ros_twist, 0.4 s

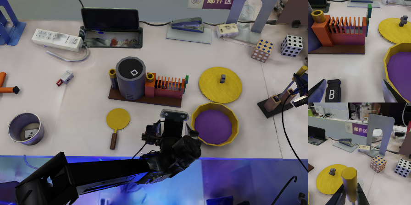R 404 -418 220, 89 37 -26, 39 -92 1, 15. L 314 -63 90, 86 -13 -49, -15 -99 0, 82. Camera -11 8 840, 47 -2 -88, -2 -100 1

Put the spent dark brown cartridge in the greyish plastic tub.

right_twist: {linear: {x: 0.008, y: 0.030, z: 0.011}, angular: {x: 0.34, y: 0.28, z: -0.11}}
right_gripper: {position: 0.000}
left_twist: {linear: {x: 0.023, y: -0.066, z: 0.062}, angular: {x: 0.00, y: 0.01, z: -0.19}}
left_gripper: {position: 0.082}
